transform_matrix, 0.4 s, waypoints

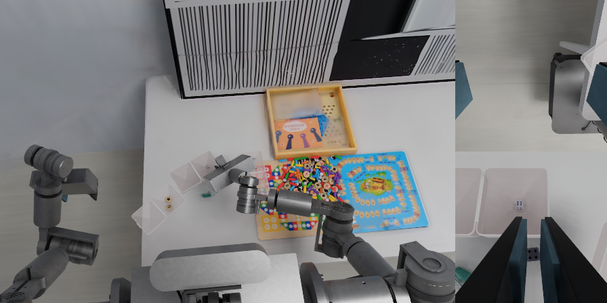R 498 -23 76, 53 28 -80, 47 -89 0, 8. L 396 405 190, 3 -1 -100, -4 -100 0, 82. Camera -49 -23 1255, 46 -2 -89, -9 -100 -2
right matrix: 0.711 0.465 0.528 0.498 0.374 -0.885 0.276 -0.023 0.596 0.001 -0.803 0.076; gripper: 0.008
left matrix: 0.999 -0.042 0.027 0.396 -0.042 -0.999 -0.005 0.405 0.028 0.004 -1.000 0.190; gripper: 0.082

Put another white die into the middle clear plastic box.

right matrix: 0.696 0.487 0.528 0.521 0.392 -0.874 0.288 0.028 0.601 0.007 -0.799 0.051; gripper: 0.002
left matrix: 0.999 -0.043 0.028 0.396 -0.043 -0.999 -0.005 0.405 0.028 0.004 -1.000 0.190
